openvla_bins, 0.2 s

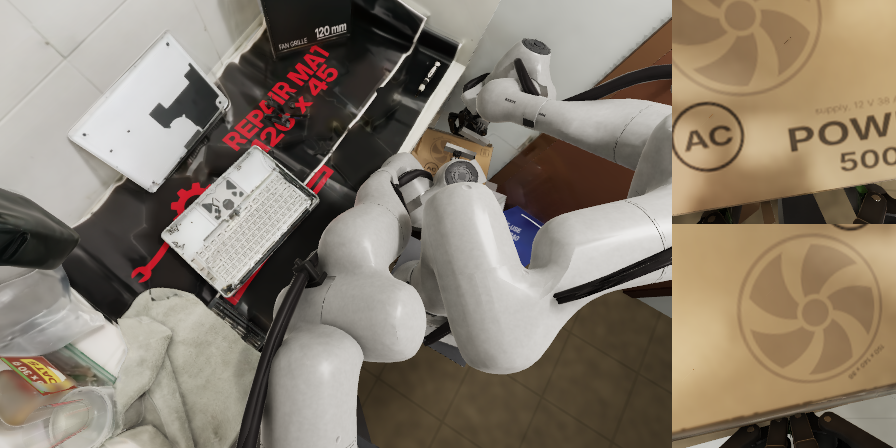R 375 -268 1067, -22 39 89, -93 -36 -8, 1. L 312 -91 1026, 16 2 99, 94 29 -16, 88. Camera 811, 0 -26 -96

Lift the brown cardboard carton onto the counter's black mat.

140 131 113 127 132 143 3 132 128 115 130 133 144 255
